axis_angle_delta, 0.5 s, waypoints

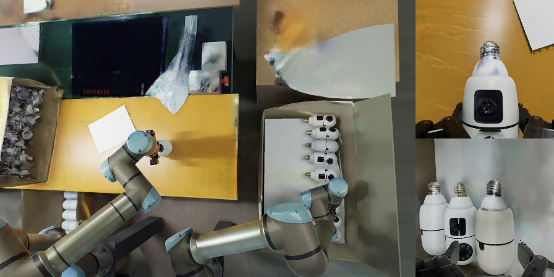R 236 -824 -322, -42 -9 -90, 91 2 -42, 79. L 509 -35 68, -4 21 -98, 98 18 0, 69. Camera 487 -483 1192, 6 19 -98, 2 -98 -19

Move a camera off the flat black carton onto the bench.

right position: 0.0 0.0 0.0; rotation: 0.84 0.54 0.12 0.1; gripper: 7.9
left position: 0.1 0.0 -1.0; rotation: 0.84 0.39 -0.37 0.1; gripper: 2.8
